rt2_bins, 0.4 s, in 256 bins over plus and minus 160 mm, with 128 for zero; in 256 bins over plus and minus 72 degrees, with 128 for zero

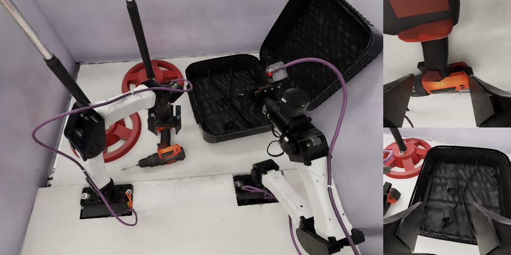R 212 -243 333, 94 28 -20, 28 -96 -1, 71. L 227 57 93, 11 0 -99, -3 -100 0, 80. Camera -200 -33 870, 49 -2 -87, -7 -100 -2

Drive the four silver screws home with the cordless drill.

0 128 128 128 128 128 128 63 128 128 129 128 128 128 38
